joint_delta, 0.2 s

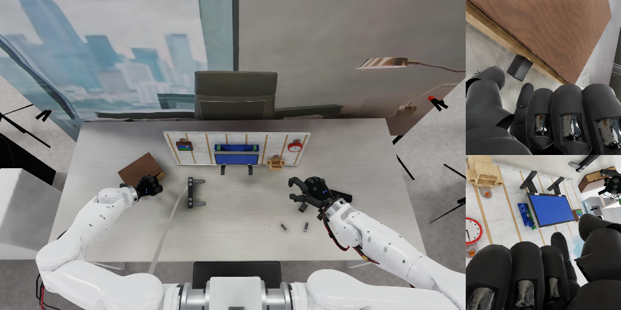R joints -52 7 10 -124 -8 -12 -35, 358 -206 279, 5 85 -52, -99 -2 -14, 23, tips -18 -132 192, -8 -160 191, -19 -118 105, -9 -115 98, 5 -116 88. L joints 40 -25 2 -69 94 -4 36, 474 374 35, 27 20 -94, 60 -80 0, 27, tips -19 137 200, -13 167 192, -13 122 113, 1 121 103, 13 122 91. Camera 22 -5 1233, 45 1 -89, -2 -100 -2

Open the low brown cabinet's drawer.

R500500500500500500500502t500500500i500500500 L502487500524499501510502t500500500i500500500r500500500l500500500
